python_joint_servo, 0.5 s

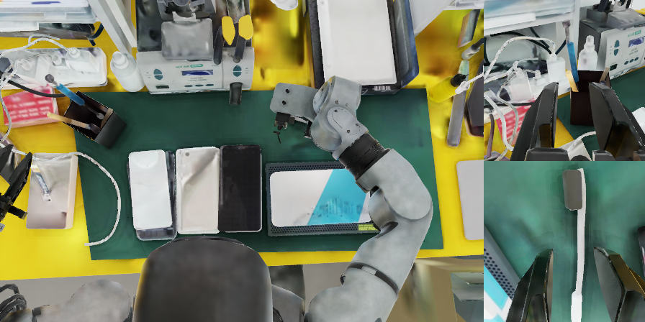R joints -73 -44 60 14 -1 55 74, 310 -156 34, -1 6 -100, 96 -29 -3, 30. L joints -62 123 -126 -14 -102 -67 -41, 215 301 183, 91 -38 -19, -39 -92 -4, 25. Camera 134 -5 854, 12 -3 -99, 3 -100 3
right.servo_j([-1.276, -0.771, 1.042, 0.246, -0.010, 0.960, 1.289])
right.gripper.move(0.030)
left.servo_j([-1.085, 2.141, -2.197, -0.244, -1.776, -1.173, -0.707])
left.gripper.move(0.025)

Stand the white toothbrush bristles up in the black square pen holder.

right.servo_j([-1.329, -0.730, 1.079, 0.300, -0.035, 0.945, 1.310])
left.servo_j([-1.076, 2.167, -2.203, -0.251, -1.748, -1.197, -0.689])
left.gripper.move(0.026)
